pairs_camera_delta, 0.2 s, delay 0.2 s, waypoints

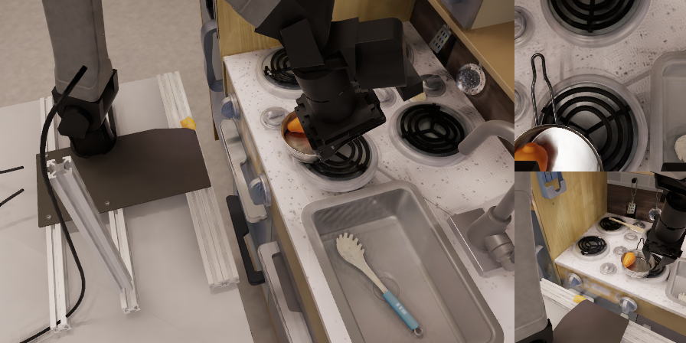R 91 -34 701, 35 37 86, 31 82 -48, 27. Camera 675, 0 -59 -81

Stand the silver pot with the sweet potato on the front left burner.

position x=+2 y=+10 z=+16 rotation rx=-0.4 ry=-0.5 rz=+2.3 grip=+1
